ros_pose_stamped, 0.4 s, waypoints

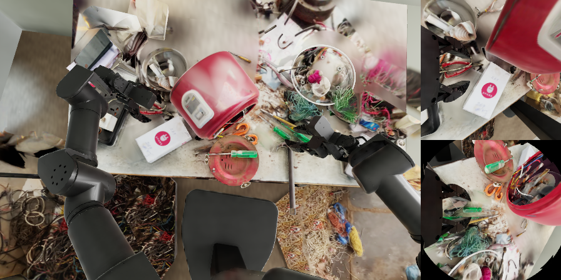R 439 -132 68, 27 47 -84, 87 -50 0, 49. L 463 401 76, -8 -34 -94, -93 35 -5, 69. Camera 228 148 975, 17 2 -99, 14 -99 0
right_pose: {position: {x: 0.4389, y: -0.1323, z: 0.0678}, orientation: {x: -0.829, y: -0.481, z: -0.247, w: 0.141}}
right_gripper: {position: 0.0491}
left_pose: {position: {x: 0.4634, y: 0.4013, z: 0.0759}, orientation: {x: 0.557, y: -0.812, z: 0.120, w: 0.129}}
left_gripper: {position: 0.0690}

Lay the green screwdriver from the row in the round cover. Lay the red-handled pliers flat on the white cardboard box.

right_pose: {position: {x: 0.4487, y: -0.1207, z: 0.0479}, orientation: {x: -0.831, y: -0.480, z: -0.246, w: 0.140}}
right_gripper: {position: 0.0393}
left_pose: {position: {x: 0.4757, y: 0.3682, z: 0.0586}, orientation: {x: 0.552, y: -0.819, z: 0.108, w: 0.114}}
left_gripper: {position: 0.0271}
